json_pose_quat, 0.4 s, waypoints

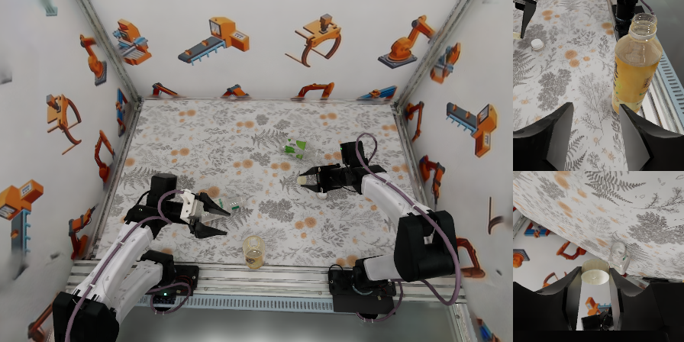R 301 -134 114, 33 56 -76, -87 -14 -48, 29. L 126 114 174, -8 -99 -12, -100 8 -5, 50. Camera -135 6 942, 49 2 -87, 3 -100 -1
{"right": {"position": [0.301, -0.134, 0.114], "rotation": [0.343, -0.753, 0.561, 0.035], "gripper": 0.029}, "left": {"position": [0.126, 0.114, 0.174], "rotation": [0.474, 0.494, -0.563, 0.463], "gripper": 0.050}}

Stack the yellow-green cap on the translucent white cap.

{"right": {"position": [0.293, -0.206, 0.090], "rotation": [0.060, -0.714, 0.697, 0.010], "gripper": 0.025}, "left": {"position": [0.076, 0.107, 0.155], "rotation": [0.484, 0.513, -0.563, 0.431], "gripper": 0.051}}
